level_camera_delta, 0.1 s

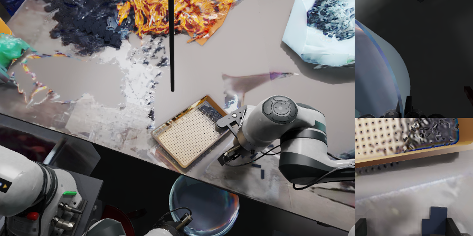R 199 846 228, -7 100 -1, 85 7 52, 89. L 19 904 12, 25 94 23, -68 34 -65, 5. Camera 851, 1 92 39, 100 -1 0

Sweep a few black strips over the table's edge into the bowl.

R466501477499496498500 L500500500500500500495
